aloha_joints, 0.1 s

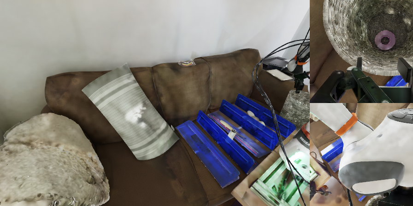R joints -58 39 -7 -105 -29 155 -71, 265 -645 372, -16 -34 -93, -56 81 -20, 59. Camera 2 738 883, 68 -44 -59, -51 -86 5
[-1.015, 0.673, -0.127, -1.835, -0.503, 2.706, -1.240, 0.67]

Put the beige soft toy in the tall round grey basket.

[-0.907, 0.607, -0.170, -1.904, -0.526, 2.651, -1.072, 0.68]
